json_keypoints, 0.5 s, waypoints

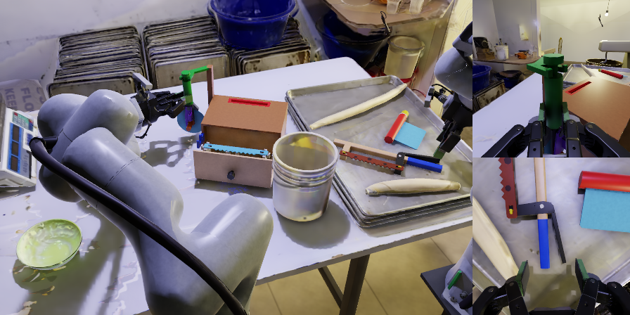R 386 -440 101, 18 21 -96, 76 -65 0, 70. L 766 199 160, 32 -95 2, -95 -32 5, 25. Camera -482 407 966, 74 -22 -64, -29 -96 -1
{"right": {"points": [364.5, -465.1, 216.7, 351.8, -411.1, 101.2, 420.1, -469.2, 101.3]}, "left": {"points": [728.4, 312.5, 158.1, 745.2, 191.6, 161.2, 787.6, 205.8, 158.8]}}

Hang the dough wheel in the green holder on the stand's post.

{"right": {"points": [364.1, -465.2, 216.5, 351.8, -411.6, 100.9, 420.1, -469.8, 101.4]}, "left": {"points": [742.3, 303.9, 155.8, 769.9, 186.7, 158.5, 789.0, 192.9, 157.5]}}
